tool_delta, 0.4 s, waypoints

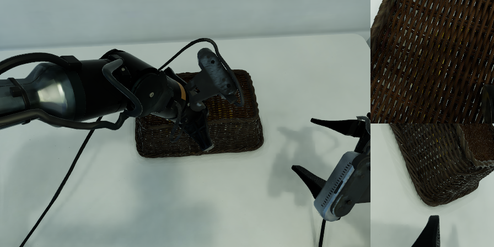R 196 376 167, -47 52 71, 28 -67 69, 81. L 20 402 255, 41 85 34, 43 14 -89, 0. Camera 512, -3 86 50, 100 4 0

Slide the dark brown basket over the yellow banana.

R500499500500499499501 L502499489498496500500
